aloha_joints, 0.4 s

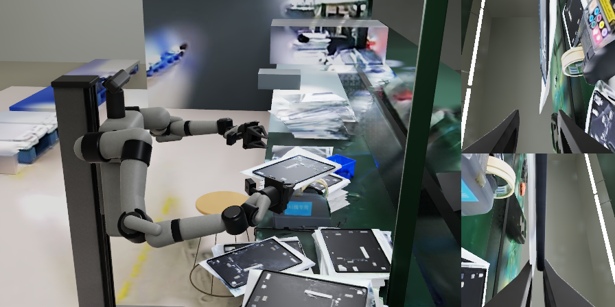R joints -9 41 9 -103 -32 -47 -21, 602 -202 218, 67 74 -2, 1 1 100, 9. L joints 2 65 11 -129 -18 -30 -15, 531 150 241, 63 -78 -7, -5 5 -100, 35. Torso joints 473. Base. Camera 475 -1673 861, -4 94 -34, 100 4 0
[0.041, 1.143, 0.200, -2.256, -0.312, -0.520, -0.265, 0.39, -0.161, 0.724, 0.160, -1.791, -0.552, -0.826, -0.361, 0.10, 0.473, 0.000, 0.000, 0.000]

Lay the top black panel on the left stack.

[0.005, 1.090, 0.131, -2.280, -0.364, -0.497, -0.258, 0.39, -0.252, 0.603, 0.052, -1.746, -0.665, -0.782, -0.364, 0.00, 0.473, 0.000, 0.000, 0.000]
